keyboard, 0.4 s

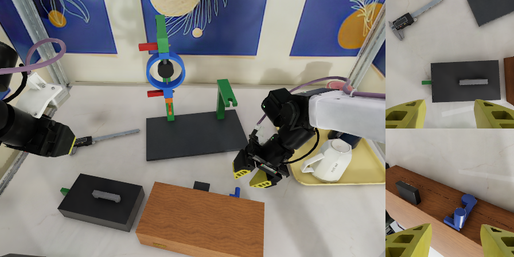R 120 511 327, -54 83 -13, 84 52 -15, 41. L -277 364 320, 12 89 45, 96 0 -27, 42. Camera 606, -1 71 70, 100 1 0

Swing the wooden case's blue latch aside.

-
